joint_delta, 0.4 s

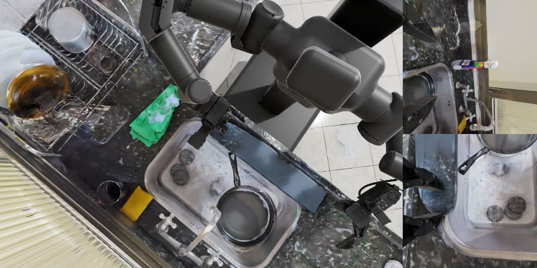R joints 54 -118 -43 -140 -169 15 -60, 274 -168 18, 1 10 -100, -1 -100 -10, 50. L joints 32 16 52 -158 44 54 -24, 373 333 162, 93 -25 -25, -26 -96 0, 108. Camera 445 -106 1141, -10 -8 -99, -61 79 0

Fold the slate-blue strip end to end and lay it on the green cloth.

R522480473499486478490470
